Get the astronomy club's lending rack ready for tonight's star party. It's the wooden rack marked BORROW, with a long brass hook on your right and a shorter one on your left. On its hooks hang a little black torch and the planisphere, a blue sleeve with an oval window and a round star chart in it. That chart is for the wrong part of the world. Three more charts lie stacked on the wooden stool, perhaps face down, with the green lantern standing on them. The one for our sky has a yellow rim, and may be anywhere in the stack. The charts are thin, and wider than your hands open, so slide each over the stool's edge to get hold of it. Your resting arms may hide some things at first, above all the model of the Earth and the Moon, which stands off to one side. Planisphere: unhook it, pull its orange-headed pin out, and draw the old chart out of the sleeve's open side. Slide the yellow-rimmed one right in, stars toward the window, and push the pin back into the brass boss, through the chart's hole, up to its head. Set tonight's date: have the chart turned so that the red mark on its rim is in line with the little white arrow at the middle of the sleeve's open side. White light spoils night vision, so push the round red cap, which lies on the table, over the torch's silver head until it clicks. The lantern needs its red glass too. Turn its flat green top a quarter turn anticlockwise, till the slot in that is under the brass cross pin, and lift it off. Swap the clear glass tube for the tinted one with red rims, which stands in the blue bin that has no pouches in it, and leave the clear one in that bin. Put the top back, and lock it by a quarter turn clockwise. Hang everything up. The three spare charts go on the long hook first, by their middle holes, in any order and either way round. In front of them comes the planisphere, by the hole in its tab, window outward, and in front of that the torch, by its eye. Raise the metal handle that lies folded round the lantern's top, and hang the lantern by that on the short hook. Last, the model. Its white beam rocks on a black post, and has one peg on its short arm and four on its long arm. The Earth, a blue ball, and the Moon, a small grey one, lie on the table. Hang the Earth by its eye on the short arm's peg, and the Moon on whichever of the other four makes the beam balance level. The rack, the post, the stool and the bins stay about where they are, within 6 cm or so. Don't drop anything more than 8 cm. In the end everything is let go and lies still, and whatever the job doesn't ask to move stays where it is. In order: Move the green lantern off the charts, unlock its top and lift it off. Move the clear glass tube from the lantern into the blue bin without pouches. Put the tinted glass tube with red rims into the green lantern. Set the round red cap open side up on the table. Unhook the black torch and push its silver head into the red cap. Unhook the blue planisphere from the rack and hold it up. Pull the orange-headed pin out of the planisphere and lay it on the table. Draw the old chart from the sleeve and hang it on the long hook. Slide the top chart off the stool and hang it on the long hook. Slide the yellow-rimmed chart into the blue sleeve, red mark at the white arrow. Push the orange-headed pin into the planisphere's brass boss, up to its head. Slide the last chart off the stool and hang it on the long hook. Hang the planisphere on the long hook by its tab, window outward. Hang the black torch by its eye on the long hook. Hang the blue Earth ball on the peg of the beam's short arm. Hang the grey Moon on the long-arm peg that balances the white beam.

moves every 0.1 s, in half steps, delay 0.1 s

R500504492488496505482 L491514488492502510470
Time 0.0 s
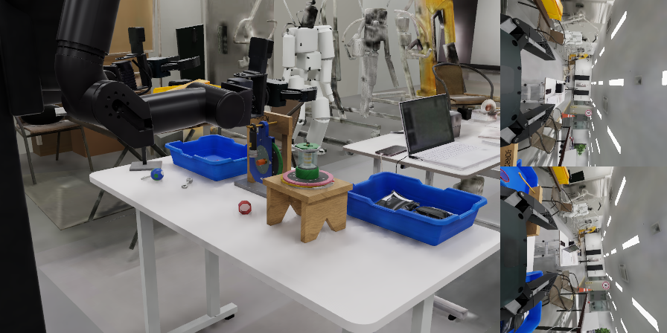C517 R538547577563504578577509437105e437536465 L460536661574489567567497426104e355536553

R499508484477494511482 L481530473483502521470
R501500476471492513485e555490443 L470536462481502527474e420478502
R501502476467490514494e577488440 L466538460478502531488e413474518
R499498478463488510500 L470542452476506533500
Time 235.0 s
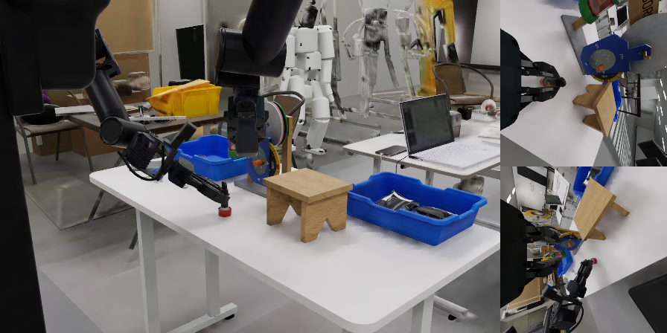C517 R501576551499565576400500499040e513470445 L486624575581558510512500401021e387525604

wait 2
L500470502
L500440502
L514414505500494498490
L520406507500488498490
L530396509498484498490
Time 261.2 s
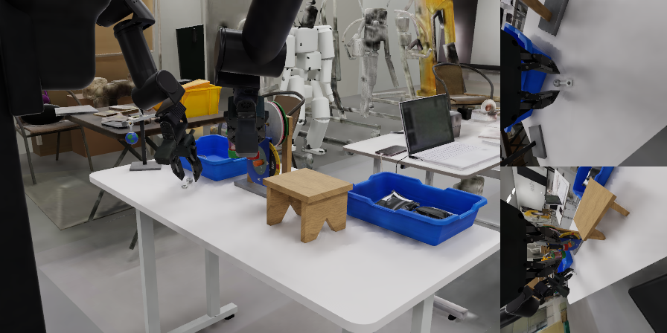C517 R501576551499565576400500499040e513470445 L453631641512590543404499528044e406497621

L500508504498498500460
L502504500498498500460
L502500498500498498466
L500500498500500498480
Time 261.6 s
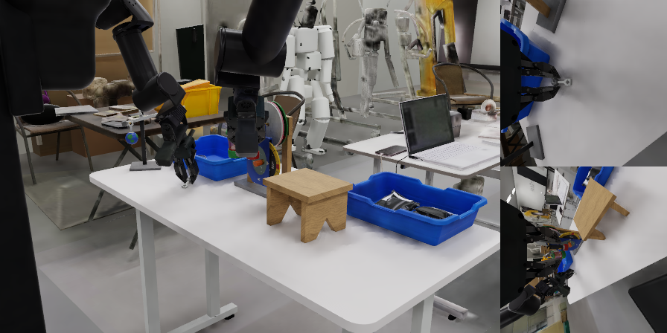C517 R501576551499565576400500499040e513470445 L453633642511590543404499527021e406499620

L500502494498500500480
L498502498500500500480
hold
hold
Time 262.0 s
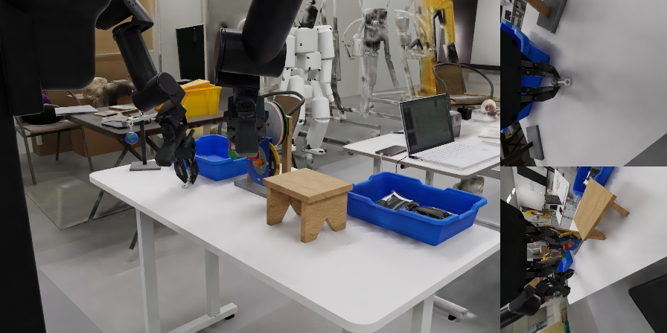C517 R501576551499565576400500499040e513470445 L453633642512590543404500527021e406499621

hold
hold
L500470500
L500440500
L499426516501510510490
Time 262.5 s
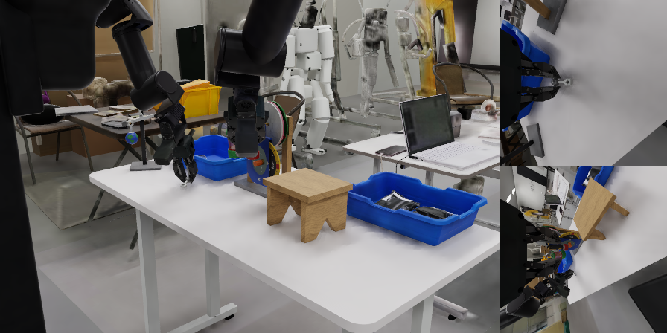C517 R501576551499565576400500499040e513470445 L452630641511590542404499528021e405496622

L495432524503520520490
L492448532505526524490
L492462532505528526490
L492470532505528528490
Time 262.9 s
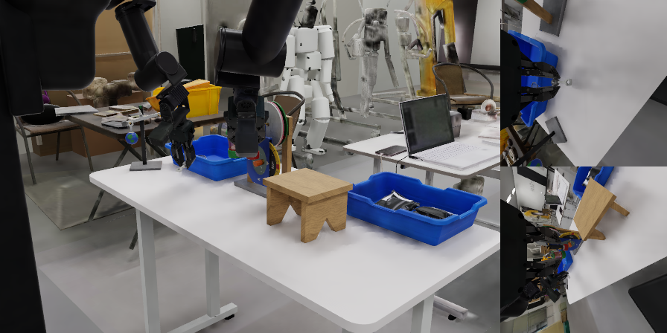C517 R501576551499565576400500499040e513470445 L449619643504591541410485541021e407485626

L494468536505526526490e514472499
L492468534505526526490e510478499
L493470530505526526490
L497470530505528524490
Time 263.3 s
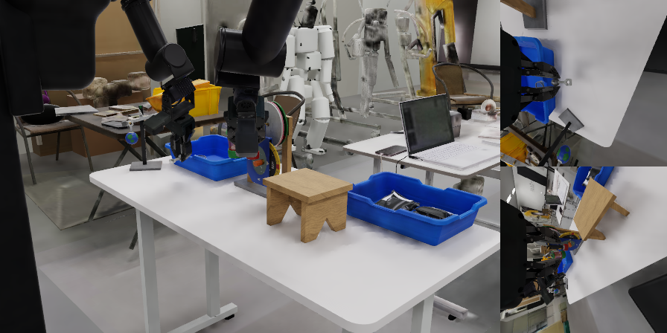C517 R501576551499565576400500499040e513470445 L446614648493590543425467557021e411479626

L492470532505526526490
L490470534505526526490
L494470532505528526490e510498493
L492470532505528526490e506504494
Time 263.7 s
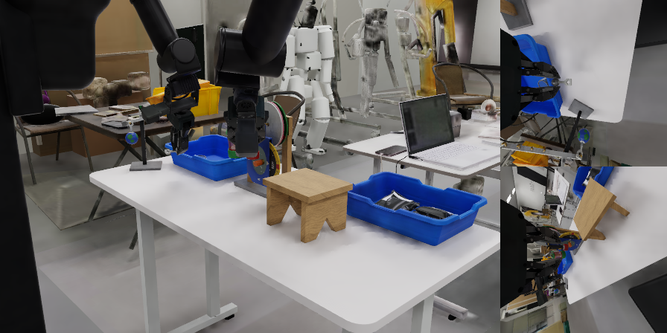C517 R501576551499565576400500499040e513470445 L443609653484587547446453570021e416476623

L493474524503524524490
L493474522503526526490
L493474526505528526490
L495472530505526526490e511514489
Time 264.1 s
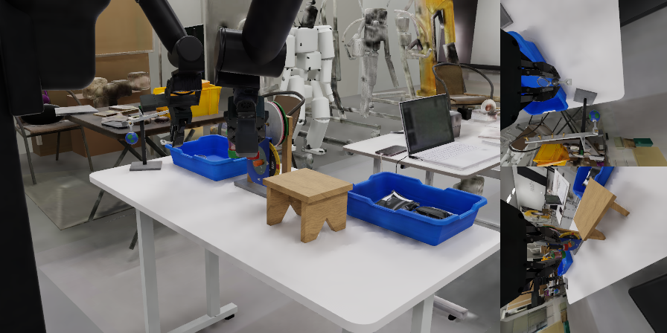C517 R501576551499565576400500499040e513470445 L440604657477583552471444577021e419477620

L493474526505526528490e504520490
L495482516503524526490
L495484512501526526490
L497482516503528526490
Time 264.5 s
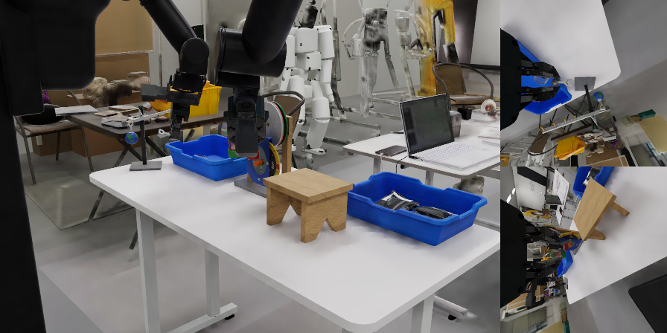C517 R501576551499565576400500499040e513470445 L438600662472576558499439579021e422480616

L495482520505528526490e509526482
L497486514503526528490e505532482
L496494504501522526490
L502494502501526526490
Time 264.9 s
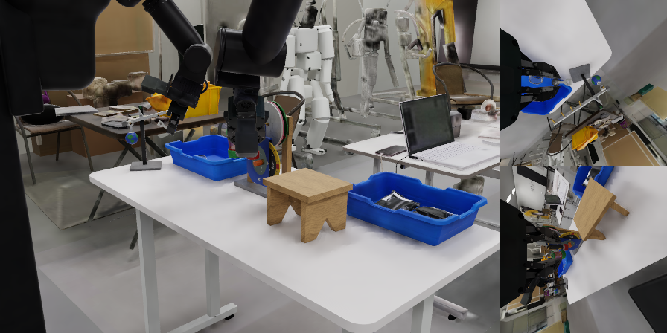C517 R501576551499565576400500499040e513470445 L436596666469569566527440575021e425484612

L500492506503528528490
L502492508503526528490
L502500498501524526490
L502504492499524526490
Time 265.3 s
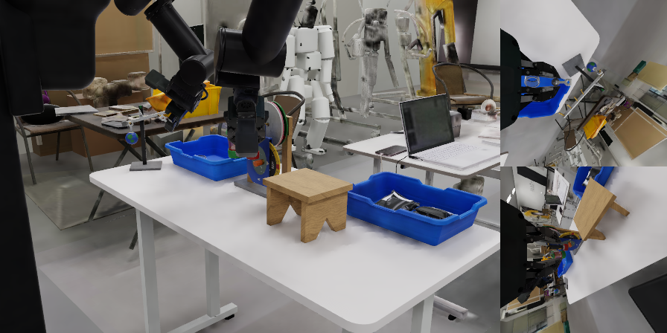C517 R501576551499565576400500499040e513470445 L436593669470560574553446566021e426490607

L502504492499526528490
L502504492501526528490
L500504492501526526490
L500506492499526528490
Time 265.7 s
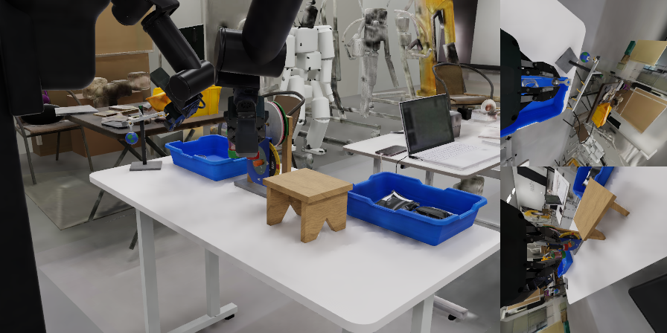C517 R501576551499565576400500499040e513470445 L437593669473554580574458553021e425495605

L502500500501526528490
L500500500503526528490
L500498500503528528490
L498500500500528530490
